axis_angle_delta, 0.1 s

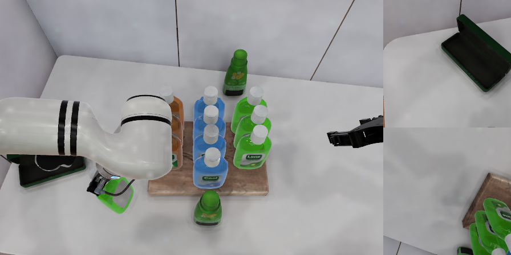R 349 -193 316, 43 19 -88, -41 91 -1, 56. L 312 251 156, 14 43 -89, 95 -30 0, 31. Camera 102 55 764, 48 2 -88, 4 -100 0

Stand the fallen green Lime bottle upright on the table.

right position: 0.0 0.0 0.0; gripper: 5.6
left position: 0.0 -0.2 0.1; rotation: 0.89 0.02 -0.46 0.3; gripper: 2.5
